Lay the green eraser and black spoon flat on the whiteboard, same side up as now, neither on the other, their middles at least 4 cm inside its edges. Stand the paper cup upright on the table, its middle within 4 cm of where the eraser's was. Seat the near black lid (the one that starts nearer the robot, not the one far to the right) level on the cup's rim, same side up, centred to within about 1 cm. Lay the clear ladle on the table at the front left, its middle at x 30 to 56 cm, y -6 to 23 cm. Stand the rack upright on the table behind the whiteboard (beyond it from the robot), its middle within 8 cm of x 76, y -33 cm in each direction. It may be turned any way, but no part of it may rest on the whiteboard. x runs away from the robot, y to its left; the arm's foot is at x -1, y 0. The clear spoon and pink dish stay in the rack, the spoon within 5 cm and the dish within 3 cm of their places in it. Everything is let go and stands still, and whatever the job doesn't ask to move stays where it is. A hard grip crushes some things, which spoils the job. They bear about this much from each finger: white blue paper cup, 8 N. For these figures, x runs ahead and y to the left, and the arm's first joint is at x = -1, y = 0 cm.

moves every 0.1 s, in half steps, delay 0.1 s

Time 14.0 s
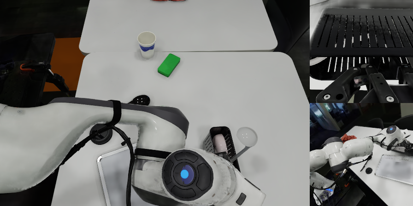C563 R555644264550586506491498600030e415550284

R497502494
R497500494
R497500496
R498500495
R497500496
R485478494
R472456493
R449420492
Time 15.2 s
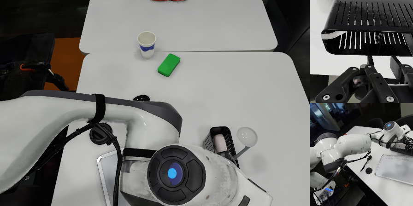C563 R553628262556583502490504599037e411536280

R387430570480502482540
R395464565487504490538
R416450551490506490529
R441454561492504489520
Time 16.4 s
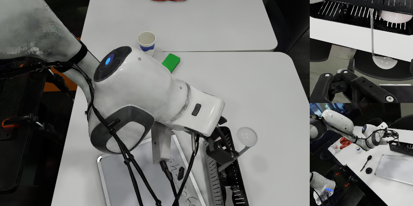C563 R546614285571570488494523597088e419509312

R486518481
R483516481
R483516481
R483516481
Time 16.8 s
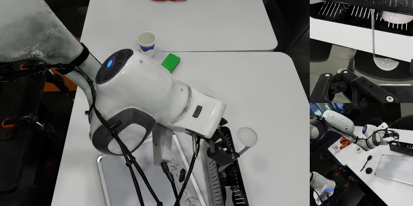C563 R547615285571570488494523597088e419510312

R483516481
R481516480
R480516482
R480516482
R480516482
R480516482
R480516482
R483514486
R486508492
R490504501
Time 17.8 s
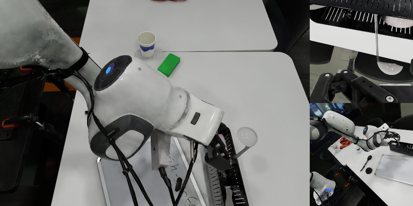C563 R546617282570570488495522597088e419511310

R492500507
R493498508
R493498508
R492498507
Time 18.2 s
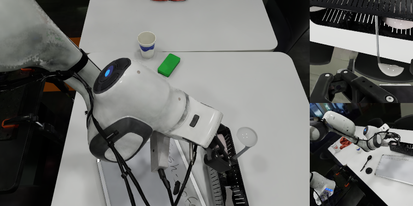C563 R546617282570570488495522597088e419511310

R493498505
R493498505
R493498505
R493498505
R493498505
R508516502500498500460
R526534499500496500460
R544552495500496500460
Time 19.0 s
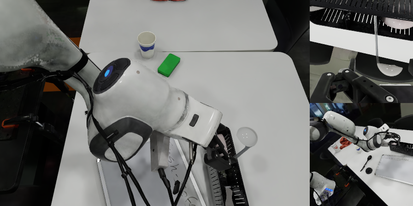C563 R546617282571570489495521598080e420512309

R562564487498496499465
R564562483498498499474
R562554484498498499483
R553540486497500498492
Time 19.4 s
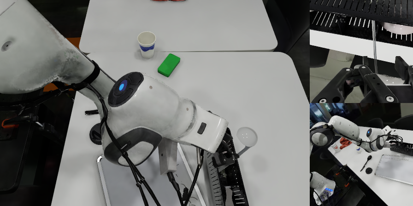C563 R551625282571570491493520598043e422520305

R546528487
R536520488
R532516493
R523512492
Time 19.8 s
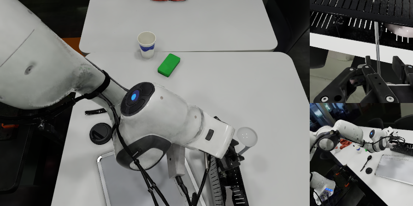C563 R555629281572569491493520598039e423527303

R517508494
R513506493
R510506494
R509506496
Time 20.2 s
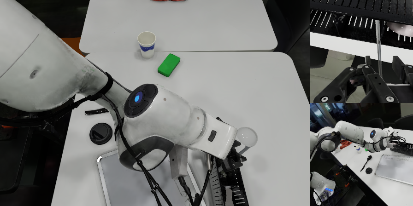C563 R557630281572569491494520598039e424529303

R509506496
R509506496
R509506496
R509506496
R509506496
R506506497
R505504498
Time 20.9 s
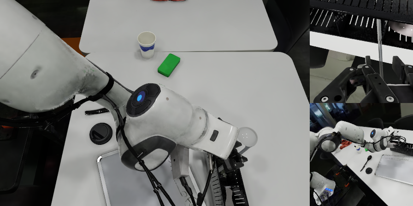C563 R557630281571569490493521597039e424530303

R503504499
hold
hold
hold
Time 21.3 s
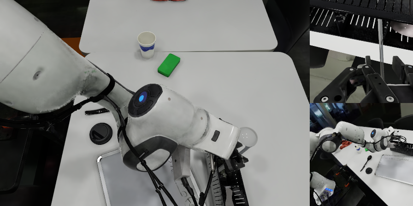C563 R558630280571569490493522597039e424530303

hold
hold
R499500502502500501460
R499500502502500501460
R500498500502502501464
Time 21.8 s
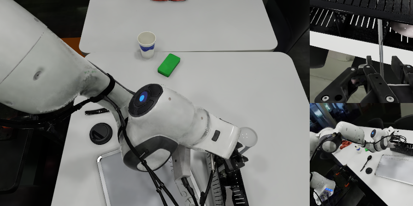C563 R558631281571569490492522597032e424531302

R499498497500502500473
R500498500500502500482
R499500502500500500491
R499500502
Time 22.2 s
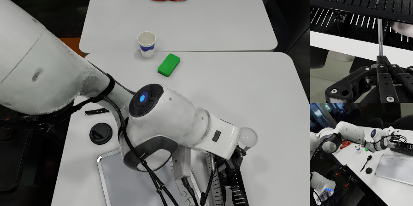C563 R558631280571570490493522597003e424530302

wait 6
R501474503
R503450504
R506412506
R507382508
R502362508
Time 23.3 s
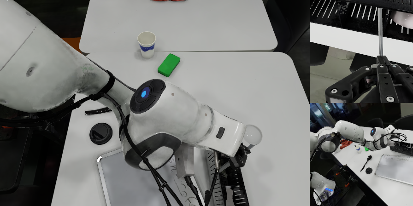C563 R560625281572569490493522597003e423528302

R494358510
R487366515499498506497
R481376517499496506497
R464400531497494517497
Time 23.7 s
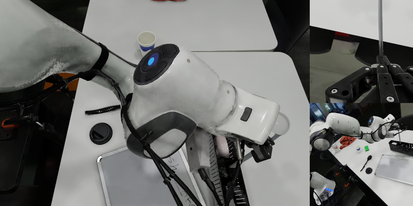C563 R564603281573567489496521598002e418517300

R451418542497494526497
R419444571497492551497
R390462599498490570497
R361490621497488579497
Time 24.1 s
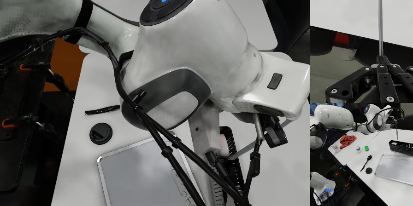C563 R561592285562577488493521597002e413507299

R344512635498486577497
R333540633498486568497
R333562626499486559497
R334574620501486551497
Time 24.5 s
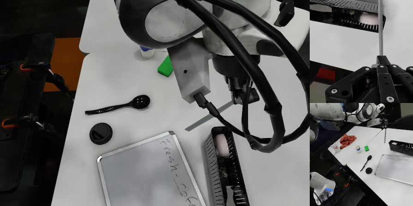C563 R542593303531594488483518597002e409498305

R334578616501488547497
R333578613502492542497
R333576613500494537497
R334574611501496535497
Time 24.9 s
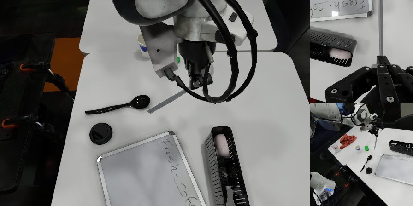C563 R522606319510599489475513596002e407494310

R333574610500496532497
R335574607500496532497
R336576605501498531497
R337578601499498530497
